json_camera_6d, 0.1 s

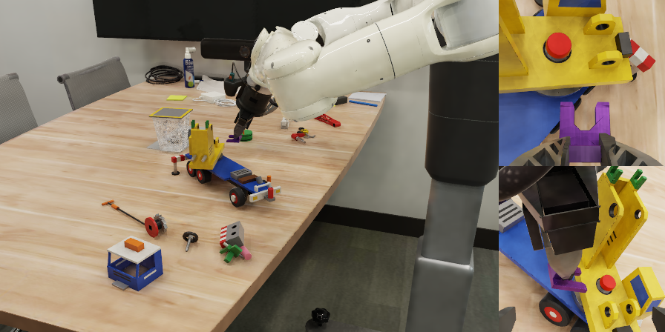R 9 -158 1314, -56 76 -33, -83 -53 18, 69. L -27 -84 1269, -36 67 65, 27 -59 76, 15. Camera 529, -1 -93 -38
{"right": {"position": [0.009, -0.158, 1.314], "rotation": [0.042, -0.372, -0.927, -0.827, -0.534, 0.177], "gripper": 0.069}, "left": {"position": [-0.027, -0.084, 1.269], "rotation": [-0.895, -0.446, -0.031, 0.268, -0.590, 0.762], "gripper": 0.015}}

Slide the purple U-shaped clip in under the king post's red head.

{"right": {"position": [0.002, -0.128, 1.329], "rotation": [-0.075, -0.555, -0.828, -0.776, -0.489, 0.398], "gripper": 0.070}, "left": {"position": [-0.038, -0.069, 1.278], "rotation": [-0.868, -0.492, -0.070, 0.169, -0.424, 0.890], "gripper": 0.000}}
